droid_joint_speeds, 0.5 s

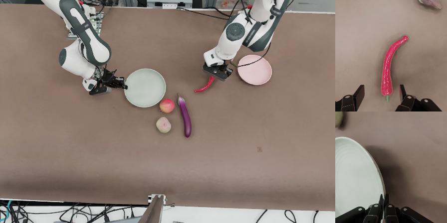R joints 21 17 9 -137 72 153 -35, 416 -207 63, -2 55 -83, -5 -83 -55, 5. L joints -13 1 -22 -149 -1 147 -7, 350 271 101, -2 -1 -100, -48 -88 2, 63. Camera 879 29 1051, -32 0 -95, -2 100 0

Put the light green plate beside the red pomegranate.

[0.00, 0.00, 0.01, 0.00, 0.01, 0.01, 0.00, 1.00, 0.00, 0.06, 0.01, 0.00, 0.04, 0.06, -0.03, 0.29]
